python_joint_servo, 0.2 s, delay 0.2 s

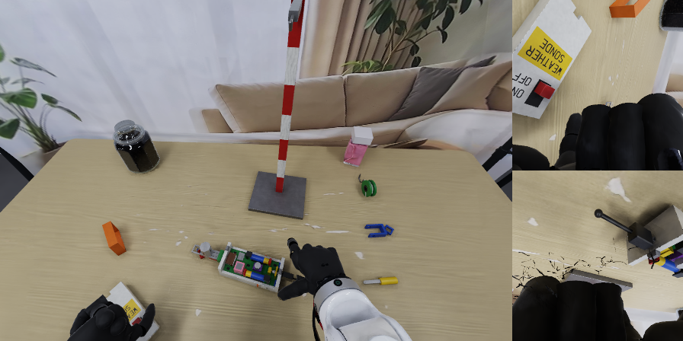R joints -111 -69 65 -118 -86 18 28, 350 -107 66, 13 49 -86, -96 27 1, 86, tips -28 -85 212, -11 -205 208, -4 -128 129, 4 -129 100, 23 -132 101. L joints 151 -48 -98 -131 133 -9 4, 249 273 90, 28 38 -88, 79 -61 -1, 88, tips -58 98 197, -41 218 196, -21 139 96, -6 135 87, 10 128 81. Camera 161 -12 621, 68 1 -74, 0 -100 -1
right.servo_j([-1.936, -1.210, 1.133, -2.062, -1.505, 0.318, 0.485])
right.gripper.move(0.086)
right.move_thumb(-0.028, -0.085, 0.212)
right.move_index(-0.011, -0.205, 0.208)
right.move_middle(-0.004, -0.128, 0.129)
right.move_ring(0.004, -0.129, 0.100)
right.move_little(0.023, -0.132, 0.101)
left.servo_j([2.640, -0.839, -1.711, -2.281, 2.325, -0.149, 0.067])
left.gripper.move(0.088)
left.move_thumb(-0.058, 0.098, 0.197)
left.move_index(-0.041, 0.218, 0.196)
left.move_middle(-0.021, 0.139, 0.096)
left.move_ring(-0.006, 0.135, 0.087)
left.move_little(0.010, 0.128, 0.081)

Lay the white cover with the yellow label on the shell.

right.servo_j([-1.936, -1.215, 1.133, -2.039, -1.500, 0.316, 0.461])
right.gripper.move(0.088)
left.servo_j([2.703, -0.839, -1.734, -2.270, 2.357, -0.095, 0.103])
left.gripper.move(0.090)
left.move_thumb(-0.058, 0.099, 0.197)
